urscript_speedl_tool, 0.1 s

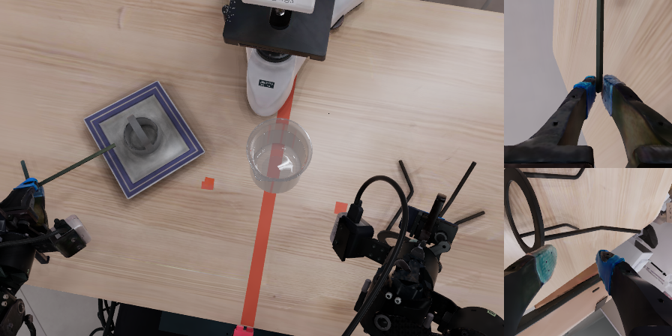R 224 670 82, 43 78 46, 24 -59 77, 35. L -322 739 161, -1 41 91, 15 90 -40, 5. Camera 815, 0 97 24, 100 0 0

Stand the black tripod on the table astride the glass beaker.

speedl(in_tool([0.037, -0.072, -0.001, -0.24, 0.11, -0.62]), a=5) # right
rq_move(158) # right
speedl(in_tool([0.000, 0.000, 0.000, 0.00, 0.00, 0.00]), a=5) # left
rq_move(255) # left
